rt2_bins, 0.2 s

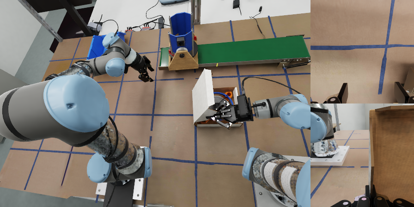R 255 -64 142, -3 95 -31, 100 4 1, 4. L 512 237 117, 1 -37 -93, 100 3 0, 70. Camera -2 2 859, 40 24 -89, 9 -97 -22

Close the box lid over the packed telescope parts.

0 128 127 127 132 128 128 255 128 128 128 128 128 128 52
